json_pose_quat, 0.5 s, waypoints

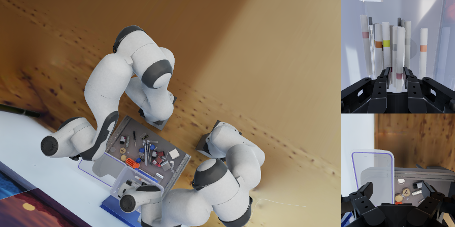R 347 -400 225, 0 0 -100, -100 1 0, 85. L 450 -55 55, 5 6 -100, -100 1 -5, 23. Camera 139 -35 1259, -14 -8 -99, -49 87 0
{"right": {"position": [0.347, -0.400, 0.225], "rotation": [0.001, -0.705, 0.709, 0.001], "gripper": 0.085}, "left": {"position": [0.450, -0.055, 0.055], "rotation": [0.040, -0.703, 0.710, 0.002], "gripper": 0.023}}

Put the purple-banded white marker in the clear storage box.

{"left": {"position": [0.454, -0.062, 0.062], "rotation": [0.052, -0.706, 0.706, -0.012]}}
